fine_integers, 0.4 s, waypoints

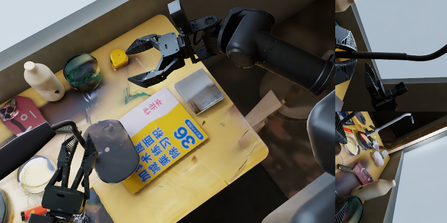R 507 97 199, 33 91 -26, 85 -41 -32, 95. L 382 261 261, 71 -71 -3, -71 -70 -7, 15. Camera 137 202 954, 26 -18 -95, -56 -83 0
50705,9699,19885,-17912,-8389,-10841,9460,38227,26100,26128,17785,-8146,17883,1526

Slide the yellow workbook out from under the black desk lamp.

46253,15630,13451,-18643,-10172,-8680,9460,38234,26107,26143,17796,-8134,17849,0
